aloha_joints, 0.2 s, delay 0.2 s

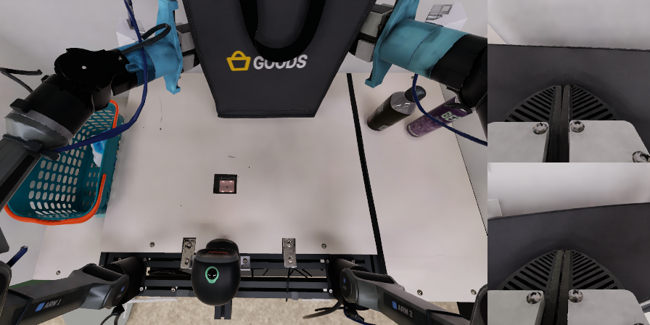R joints -9 92 -83 60 39 21, 497 -220 296, 81 43 -39, -33 -20 -92, 0. L joints -17 99 -83 -58 24 -24, 497 61 260, 73 -56 -39, 29 -26 92, 0. Camera 140 -26 583, 28 1 -96, 1 -100 -1
[-0.297, 1.731, -1.454, -1.016, 0.412, -0.418, 0.00, -0.161, 1.612, -1.442, 1.041, 0.680, 0.373, 0.00]

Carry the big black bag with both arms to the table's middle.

[-0.210, 1.597, -1.315, -1.154, 0.594, -0.241, 0.00, 0.045, 1.528, -1.344, 0.976, 0.610, 0.478, 0.00]
